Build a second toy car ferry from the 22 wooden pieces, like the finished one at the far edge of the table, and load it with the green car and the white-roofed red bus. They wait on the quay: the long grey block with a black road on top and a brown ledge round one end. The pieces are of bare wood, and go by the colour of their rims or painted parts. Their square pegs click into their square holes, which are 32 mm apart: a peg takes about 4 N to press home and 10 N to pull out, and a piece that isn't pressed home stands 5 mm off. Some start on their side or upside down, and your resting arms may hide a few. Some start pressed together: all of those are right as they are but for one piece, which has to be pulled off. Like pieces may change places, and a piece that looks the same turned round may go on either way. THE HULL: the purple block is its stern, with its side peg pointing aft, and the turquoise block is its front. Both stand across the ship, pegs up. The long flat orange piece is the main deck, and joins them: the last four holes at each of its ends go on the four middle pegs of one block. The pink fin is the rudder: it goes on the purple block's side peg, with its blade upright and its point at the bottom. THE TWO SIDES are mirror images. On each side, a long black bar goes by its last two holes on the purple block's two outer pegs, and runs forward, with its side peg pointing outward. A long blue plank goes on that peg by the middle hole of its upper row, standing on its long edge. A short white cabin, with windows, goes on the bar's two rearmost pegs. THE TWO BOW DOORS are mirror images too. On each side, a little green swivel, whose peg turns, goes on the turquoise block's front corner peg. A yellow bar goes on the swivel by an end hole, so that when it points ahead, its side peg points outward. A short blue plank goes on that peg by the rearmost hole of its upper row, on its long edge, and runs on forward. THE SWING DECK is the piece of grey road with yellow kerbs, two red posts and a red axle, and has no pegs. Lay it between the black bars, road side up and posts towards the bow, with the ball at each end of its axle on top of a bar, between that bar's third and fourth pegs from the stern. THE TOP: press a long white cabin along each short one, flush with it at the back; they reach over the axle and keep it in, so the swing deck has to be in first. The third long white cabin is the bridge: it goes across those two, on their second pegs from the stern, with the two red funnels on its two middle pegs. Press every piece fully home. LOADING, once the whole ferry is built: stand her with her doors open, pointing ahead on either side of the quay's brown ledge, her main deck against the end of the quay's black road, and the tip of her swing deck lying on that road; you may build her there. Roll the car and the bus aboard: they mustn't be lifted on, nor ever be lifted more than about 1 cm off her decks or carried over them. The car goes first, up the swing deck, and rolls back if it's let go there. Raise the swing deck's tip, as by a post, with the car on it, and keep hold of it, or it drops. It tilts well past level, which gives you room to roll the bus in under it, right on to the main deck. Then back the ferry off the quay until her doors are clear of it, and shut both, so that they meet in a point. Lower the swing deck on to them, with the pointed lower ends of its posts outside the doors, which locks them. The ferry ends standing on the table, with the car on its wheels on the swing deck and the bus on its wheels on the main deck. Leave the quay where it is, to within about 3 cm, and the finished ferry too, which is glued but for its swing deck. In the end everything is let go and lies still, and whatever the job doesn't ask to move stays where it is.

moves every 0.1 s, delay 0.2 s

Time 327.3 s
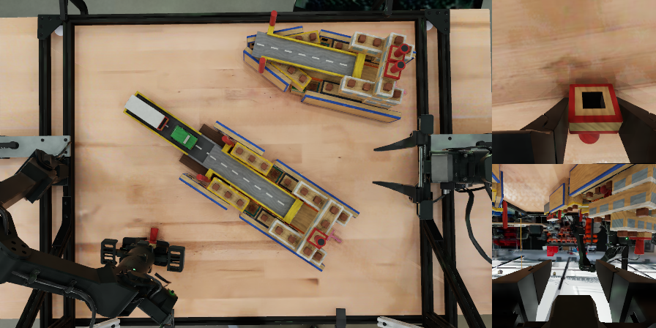C589 R563661253406534501499502400054 L449711209501598519401499511031

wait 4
R498489493503495499506 L500487500
R497479485507489497506 L501473498499501499490
R493462475511480495500 L520471490494507494490
R489453470514474494500 L538477482489512490490
R484448466515470496500 L552480477488516485490
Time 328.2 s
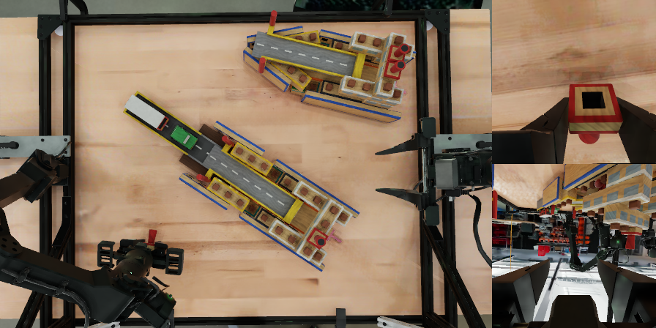C589 R562653247408538491514510401059 L451704208504598517401502514031

R481450465514469497500 L555481477488517483490
R476452464513468499500 L556478479490517481490
R473455464512468500500 L556475483492516481490
R469459464510468503500 L555469487494516479490
R468463464509468505500 L554466489496516478490
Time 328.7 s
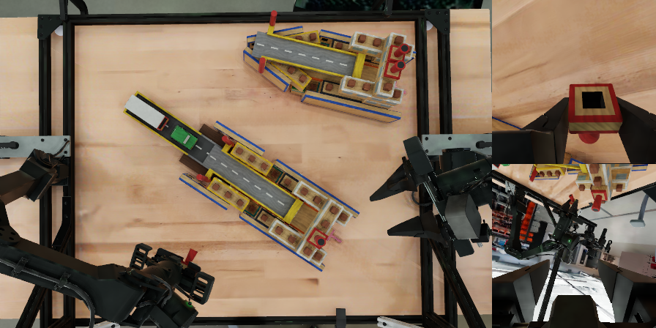C589 R552628230425548455562530428059 L478694197534594493414534538031

R472475471506474504500 L551464493498514477490
R479481479504481504500 L550461496499513477490
R489492490501491501500 L548458500501512476490
R497498497 L546456503503511476490
L543454506505509476490
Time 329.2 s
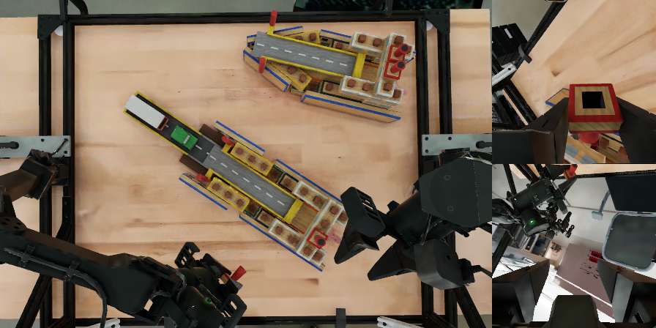C589 R539617217445550433583539461059 L504676195564574478445563554031

L541452508506508475490
L537450511507507475490
L534448513508506474490
L531446516510504474490
L528446517511503474490
